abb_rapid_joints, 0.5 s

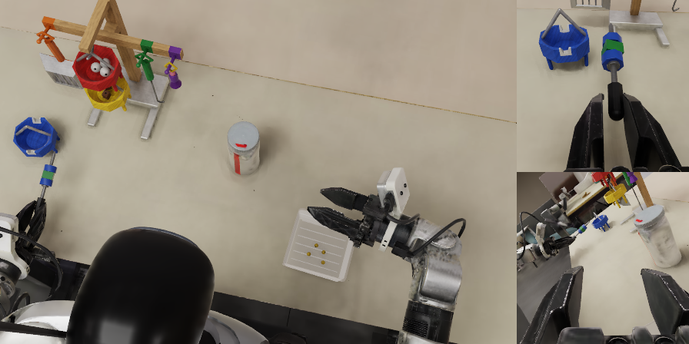R joints -20 -54 -7 3 57 44 75, 258 -139 151, 20 97 -11, 82 -22 -53, 44. L joints 58 59 4 -22 -55 -32 4, 175 287 65, 94 1 -33, 2 -100 1, 11. Camera -22 -115 992, 34 8 -94, 24 -97 0
T_ROB_R: MoveAbsJ [-20.3,-54.2,-7.1,3.2,56.6,44.1,74.8], vmax, fine, tool0;
T_ROB_R: g_MoveTo 44.0;
T_ROB_L: MoveAbsJ [57.6,59.4,4.0,-21.9,-55.4,-32.2,3.5], vmax, fine, tool0;
T_ROB_L: g_MoveTo 10.7;

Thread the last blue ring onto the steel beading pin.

T_ROB_R: MoveAbsJ [-20.1,-55.7,-5.2,3.6,59.4,42.5,73.8], vmax, fine, tool0;
T_ROB_R: g_MoveTo 44.6;
T_ROB_L: MoveAbsJ [59.9,68.0,12.2,-25.4,-69.4,-21.5,13.4], vmax, fine, tool0;
T_ROB_L: g_MoveTo 0.0;
